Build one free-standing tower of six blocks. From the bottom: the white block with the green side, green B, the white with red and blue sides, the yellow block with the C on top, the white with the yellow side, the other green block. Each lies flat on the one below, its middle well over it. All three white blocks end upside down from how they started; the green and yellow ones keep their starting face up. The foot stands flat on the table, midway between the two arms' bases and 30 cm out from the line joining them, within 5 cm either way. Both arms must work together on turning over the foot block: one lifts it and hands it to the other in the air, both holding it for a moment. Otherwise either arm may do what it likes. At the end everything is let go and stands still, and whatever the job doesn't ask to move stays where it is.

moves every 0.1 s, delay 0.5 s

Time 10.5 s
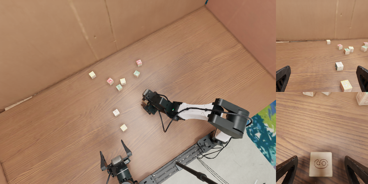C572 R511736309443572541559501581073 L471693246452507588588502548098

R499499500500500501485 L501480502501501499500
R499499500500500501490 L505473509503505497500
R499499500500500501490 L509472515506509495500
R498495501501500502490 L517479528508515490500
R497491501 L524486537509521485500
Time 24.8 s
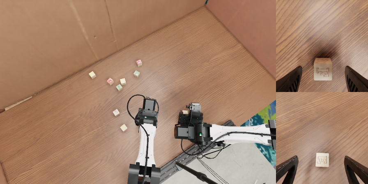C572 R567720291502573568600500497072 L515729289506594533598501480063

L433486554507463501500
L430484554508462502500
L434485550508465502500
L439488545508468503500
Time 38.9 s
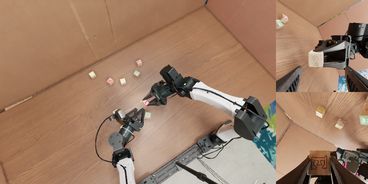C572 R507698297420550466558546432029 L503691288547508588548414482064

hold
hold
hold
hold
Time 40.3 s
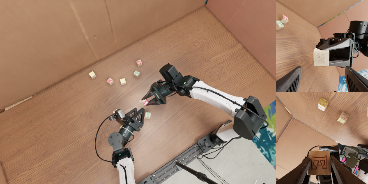C572 R506694296419546463557547433029 L502691288547509588549415482064

L507500510
L506500506
L505500504
L505500502
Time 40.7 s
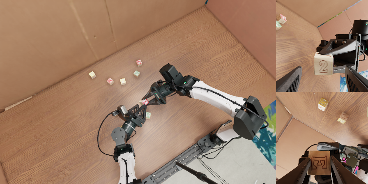C572 R506694296419546463557547433029 L505693294548508588550415481064

L505500501
L506500501
L504500501
L502501501
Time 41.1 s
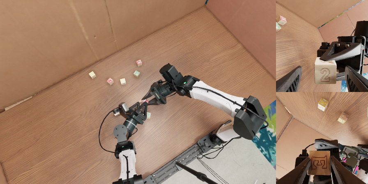C572 R506694296419546463557547433029 L506693296546508588550415482064

hold
hold
hold
hold
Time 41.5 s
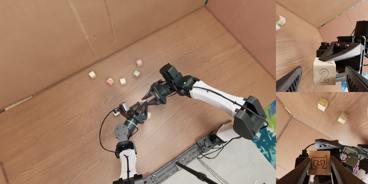C572 R506694296419546463557547433029 L507693296547508588549415482064

L501499500500500500460
L500499500500500500460
L500500500500500500475
L499500500500500500489
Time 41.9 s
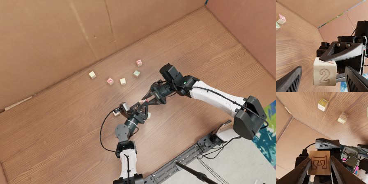C572 R506694297419546463557547433029 L507694297546508588549415482064

L499500499500500500490
L499500499500500500490
hold
hold
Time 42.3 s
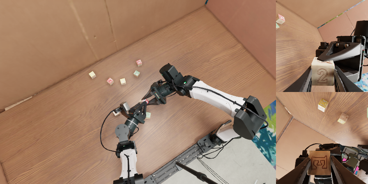C572 R506695297419546463557547433029 L508693297547508588549415482029

R501499500500500500540
R502499500500500500540
R508498505500500500522
R514497510
R519493515503499502500 L497499497
R521489515505497504500 L495498494
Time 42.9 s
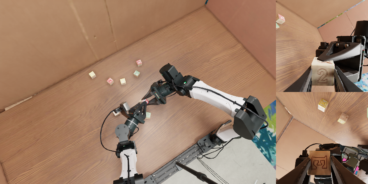C572 R506695297419546463557547433046 L508693297547508588549415482029

R519487510512494505500 L494498490498498503490
R517488506518492506500 L494497486496498505490
R517489502528489507500 L497495485495497510490
R519489501537487507500 L498498485493496515490
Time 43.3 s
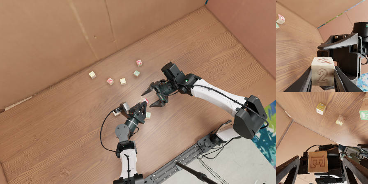C572 R511695300420548464557542429068 L508693297547508588549415482029

R524491501546483505488 L500501487489497522490
R529498500550481502488 L502499491489498529490
R532506500552479498494 L504493495490504535490
R533509501553477495500 L503492497490508538490
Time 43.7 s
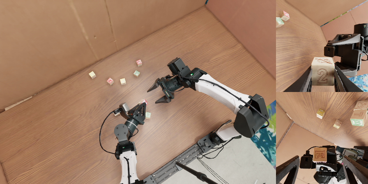C572 R517695304421551465560548436068 L507694294546517587550414490029

R533509502553474493500 L501495497488513540490
R534510503552472491500 L501497497487517540490
R534511503550470489500 L500503498485523541490
R535511503549469487500 L500510497483526541490
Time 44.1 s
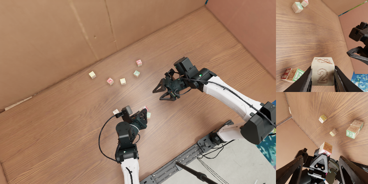C572 R524691304424560477564571472057 L509701287539549578566426513029

R535510503548467485500 L499514499484528537490
R536510502547465483500 L499514501485529533490
R534511502543465481500 L498515504489525526490
R532512501540466480500 L498515505492521521490
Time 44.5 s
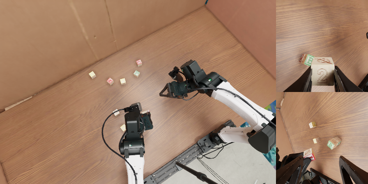C572 R533692304432573492569568524057 L512701283528578556590458513029

R528512501532470482500 L497511504496513514490
R524512498526474484500 L498507504498508509490
R516510497518481488500 L499502503500505505490
R511509496512487491500 L500501502500503503490
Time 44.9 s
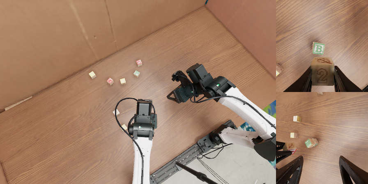C572 R542693306443582507562538569057 L514707281513594531599489492029

R507507495507491494500 L501500501500503502490
R506506494504494496500
R505506493503496497500 L502500501
R505506492502497498500 L502501501
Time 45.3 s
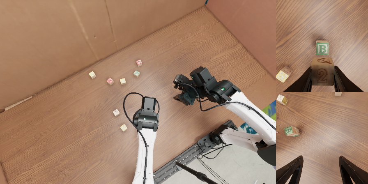C572 R549695307452586517546508588057 L513710282506596526598498482029

R503504494501498499500 L501500501
R501501497
hold
hold
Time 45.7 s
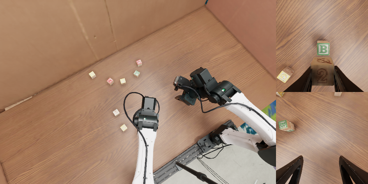C572 R550696307454587519541502591057 L513710282506596526598499481029

hold
hold
hold
L501502503
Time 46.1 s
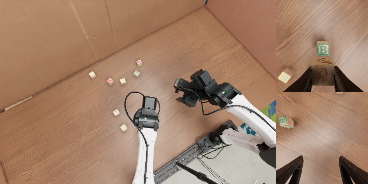C572 R551697306455587519540501592057 L514710282505596526598500480029

L502504505501500500490
L503508509503500500490
L503510513505500499490
L502514509
L501518502
L500522495496499500490
L499523492494499501490
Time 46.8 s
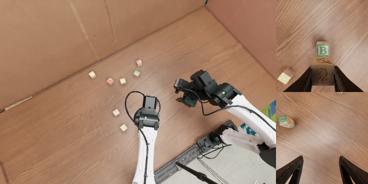C572 R551697306455587519540501592057 L514711284505596528598500479029

L499522491494499501490
L499520492494499501490
L499516492496499500490
L499513493496499500490
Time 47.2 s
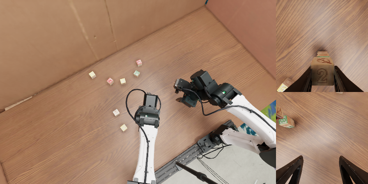C572 R551697306455587519540501592057 L515713288506595532598501479029

L499510493
L499510493
L499508493
L499508493
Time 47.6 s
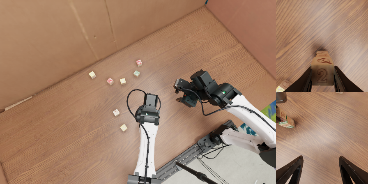C572 R551697306455587519540501592057 L515717288505596528598501479029

L499507494
L499504497
L500502499
hold
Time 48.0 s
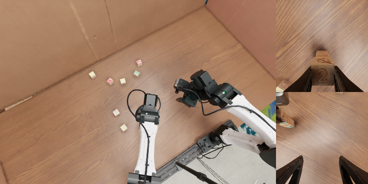C572 R551697306455587519540501592057 L515718288505596527598501479029

hold
hold
hold
hold
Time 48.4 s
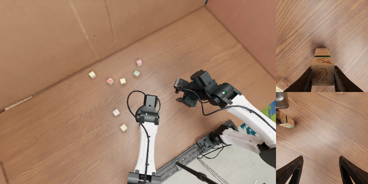C572 R551697306455587519540501592057 L515719286505597525598501479029

L500500500500500500536
L500500500500500500536
L500496501502500500521
L500491501503500499500
L500478502507500499500
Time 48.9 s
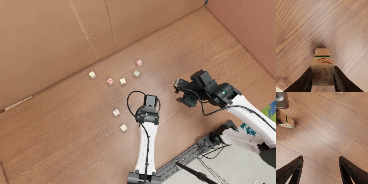C572 R551697306455587519540501592057 L515719286505597525598500479029

L500466504510500499500
L500460506512500499500
L500459507513500498500
L495470512511498499500
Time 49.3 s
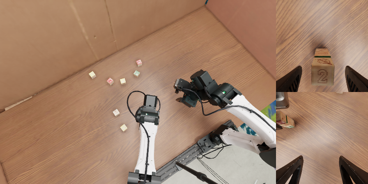C572 R551697306455587519540501592057 L515719286505597526598501479064

L491478518510495499500
L480486530511491499500
L470490542512486499500
L458497555513482500500
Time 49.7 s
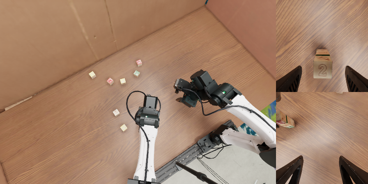C572 R551697306455587519540501592057 L515713287506594532598501479064

L452503561513479501500
L448504564513478502500
L446502565514478502500
L446501566515479502500
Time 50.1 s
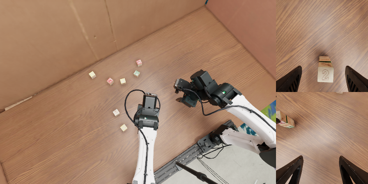C572 R551697306455587519540501592057 L512710294505590543599501486064

L445502565515479502500
L450504556513482502500
L455505548511484502500
L466503535509488502500
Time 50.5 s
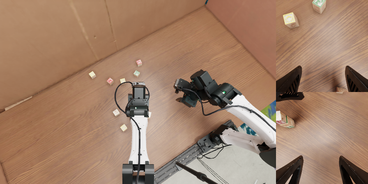C572 R551697306455587519540501592057 L498715315495584555600502507064

L473500527508490502500
L481495516505493502500
L485492511504495502500
L486489508504496502500
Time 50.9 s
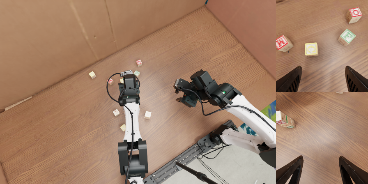C572 R551697306455587519540501592057 L484721334483576563597501524064

L487489507503497501500
L488490506503497501500
L488490506503497501500
L490493504502498501500
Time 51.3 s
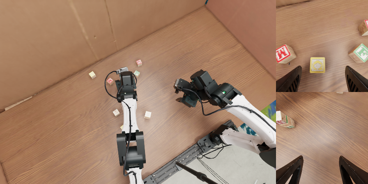C572 R551697306455587519540501592057 L480724339479573565595500530064

L494495503
L498498502
hold
hold
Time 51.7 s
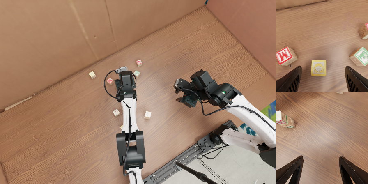C572 R551697306455587519540501592057 L479722340478572566595500532064

hold
hold
hold
hold
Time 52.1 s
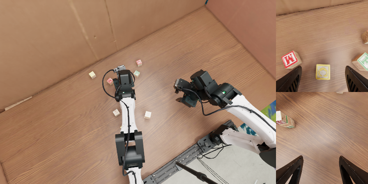C572 R551697306455587519540501592057 L477721341477571567594500533064

L501506500
L501512500
L501525499499502500500
L501538496498503500500
L501544492496503500500
L502546489494503500500
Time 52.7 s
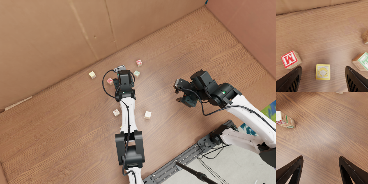C572 R551697306455587519540501592057 L477721341477571567594500533064

L502535489495503499500
L502524491496503499500
L502516492497503499500
L502513493497502499500
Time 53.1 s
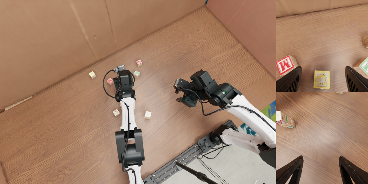C572 R551697306455587519540501592057 L476727343476568570595500533064

L503513492497502499500
L503513492497502499500
L503513492497502499500
L503513492497502499500
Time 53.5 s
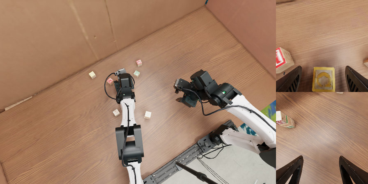C572 R551697306455587519540501592057 L476733342476569568595501532064

L503510493497502499500
L502506496
L501502498
hold
hold
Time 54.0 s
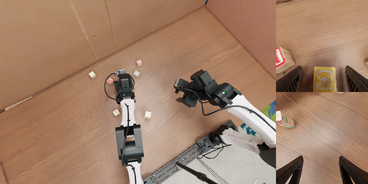C572 R551697306455587519540501592057 L476735341476570568595501532064

hold
hold
L500500500500500500460
L500500500500500500460
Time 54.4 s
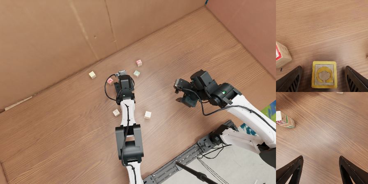C572 R551697306455587519540501592057 L477736341478571567595501531064

L500500500500500500475
L500500500500500500489
L500499500500500500490
L500499500500500500490
